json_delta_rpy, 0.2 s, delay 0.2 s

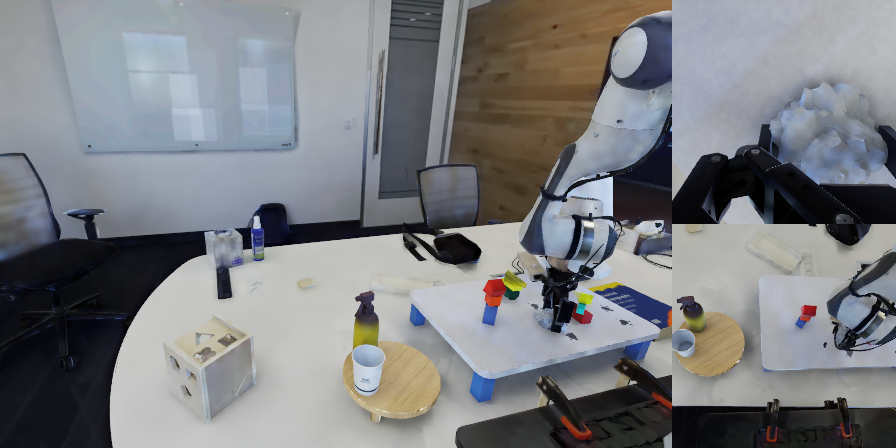R 440 -189 109, -1 2 -100, 85 -52 -2, 77. Camera -146 612 662, 90 -28 -34, -29 -96 3

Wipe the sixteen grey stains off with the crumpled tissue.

{"arm": {"position": {"x": 24.5, "y": 9.4, "z": 1.1}, "grip": 0.42}}
